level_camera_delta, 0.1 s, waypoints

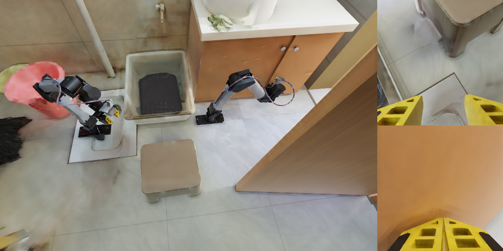R 630 991 918, 47 21 86, 87 4 -49, 0. L -373 839 524, 59 77 -24, -38 0 -93, 39. Camera 1164, 2 86 50, 100 -2 0

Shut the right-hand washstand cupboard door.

R489490514500497497500 L500500500500500500501
